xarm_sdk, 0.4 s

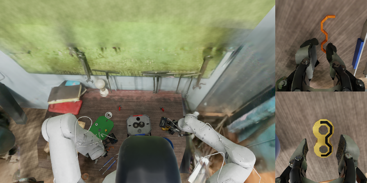R 424 -227 36, 13 40 -91, 95 -30 0, 60. L 259 223 13, 11 -10 -99, -79 -61 -2, 15. Camera 78 20 1211, 49 -1 -87, 1 -100 2
right.set_servo_cartesian([424.0, -227.4, 36.0, 179.8, -25.1, 72.4])
right.set_gripper_position(421)
left.set_servo_cartesian([259.3, 223.3, 13.1, -178.6, -8.1, -52.3])
left.set_gripper_position(108)

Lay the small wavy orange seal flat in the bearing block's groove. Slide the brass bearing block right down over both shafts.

right.set_servo_cartesian([425.3, -227.1, 30.4, 179.9, -25.0, 72.8])
right.set_gripper_position(140)
left.set_servo_cartesian([260.7, 222.5, 12.6, -178.1, -8.1, -52.5])
left.set_gripper_position(0)
